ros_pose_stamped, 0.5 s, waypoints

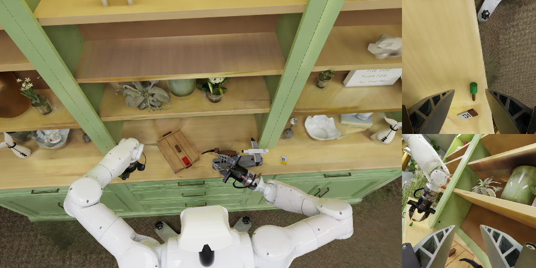R 428 -78 234, 52 82 24, 69 -57 45, 38. L 473 399 68, 7 32 -94, -97 24 1, 43. Camera -85 4 1265, 54 -2 -84, -7 -100 -2
right_pose: {position: {x: 0.4281, y: -0.0775, z: 0.2344}, orientation: {x: -0.453, y: -0.419, z: -0.760, w: 0.203}}
right_gripper: {position: 0.0378}
left_pose: {position: {x: 0.4731, y: 0.3993, z: 0.0679}, orientation: {x: -0.606, y: 0.778, z: 0.107, w: 0.128}}
left_gripper: {position: 0.0434}

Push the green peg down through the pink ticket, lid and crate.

right_pose: {position: {x: 0.4279, y: -0.0774, z: 0.2345}, orientation: {x: -0.453, y: -0.420, z: -0.760, w: 0.203}}
right_gripper: {position: 0.0379}
left_pose: {position: {x: 0.4716, y: 0.4177, z: 0.0648}, orientation: {x: -0.621, y: 0.764, z: 0.110, w: 0.136}}
left_gripper: {position: 0.0445}
